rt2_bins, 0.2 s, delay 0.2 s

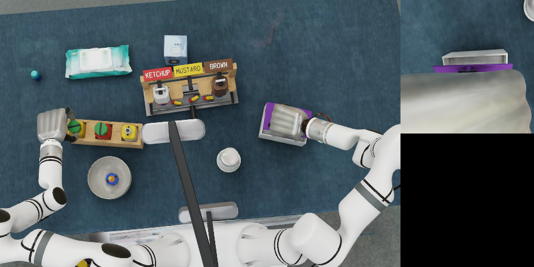R 324 -265 126, -15 -16 -98, 40 89 -21, 31, tips -18 95 120, -34 126 144, -32 81 87, -42 81 67, -56 83 54. L 397 366 118, 6 -41 -91, 99 13 1, 35, tips -3 93 122, 13 128 146, 18 80 84, 35 78 77, 50 82 63. Camera 63 27 1569, 18 -2 -98, -11 -99 0

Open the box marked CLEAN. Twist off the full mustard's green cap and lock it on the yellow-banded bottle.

0 144 123 137 131 135 129 217 128 128 128 128 128 128 128 128 128 128 128 128 128 128 128 127 128 128 129 128 157 255 128 128 128 128 128 128 128 128 128 128 128 128 128 128 128
